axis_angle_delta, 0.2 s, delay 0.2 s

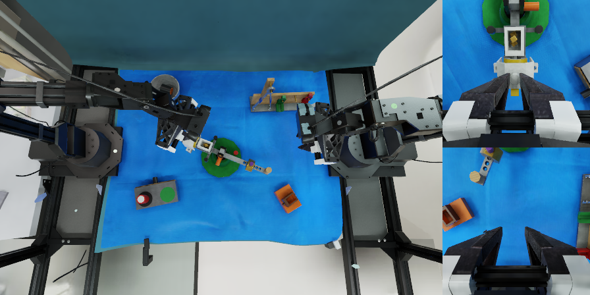R -13 -211 202, -1 34 -94, 100 5 0, 28. L 15 104 166, -14 -35 -93, -92 38 -1, 12. Camera -167 21 772, 23 -2 -97, 0 -100 2

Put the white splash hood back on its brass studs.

right position: 0.0 0.0 0.0; gripper: 2.8
left position: 0.1 0.0 -0.5; rotation: 0.98 0.01 -0.20 0.5; gripper: 0.0
